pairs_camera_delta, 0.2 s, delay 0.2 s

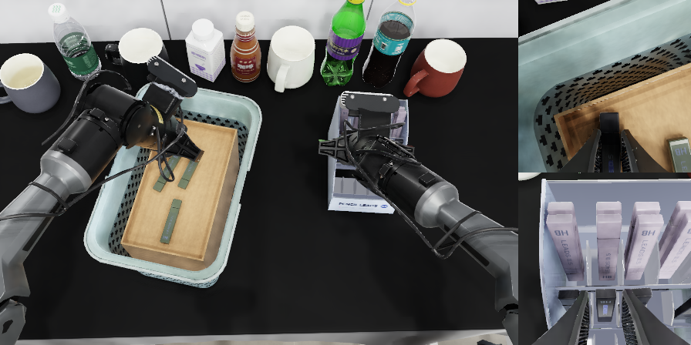R 167 -51 842, 4 -21 98, 100 6 -3, 20. L -134 -59 794, 15 4 99, 84 52 -15, 13. Camera 856, 1 -41 -91

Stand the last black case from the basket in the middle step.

R: position x=-19 y=-26 z=-81 rotation rx=-7.8 ry=-15.2 rz=+16.2 grip=-1 | L: position x=+24 y=+18 z=-44 rotation rx=+0.3 ry=-1.7 rz=-3.4 grip=-5
